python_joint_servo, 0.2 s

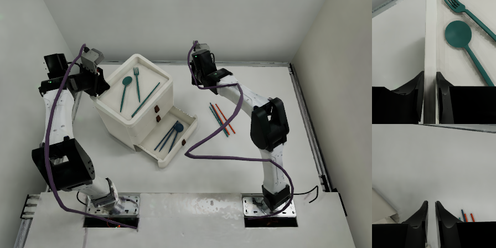R joints 33 122 105 -21 16 17, 511 -19 178, 78 18 -60, 17 -98 -6, 8. L joints 20 85 79 -39 43 34, 392 335 267, 71 -48 -51, -55 -83 1, 16. Camera -182 37 964, 50 -1 -87, 0 -100 2
right.servo_j([0.582, 2.122, 1.833, -0.359, 0.275, 0.290])
right.gripper.move(0.008)
left.servo_j([0.341, 1.487, 1.387, -0.688, 0.758, 0.599])
left.gripper.move(0.016)

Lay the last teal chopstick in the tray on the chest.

right.servo_j([0.555, 2.087, 1.748, -0.305, 0.186, 0.207])
right.gripper.move(0.009)
left.gripper.move(0.000)
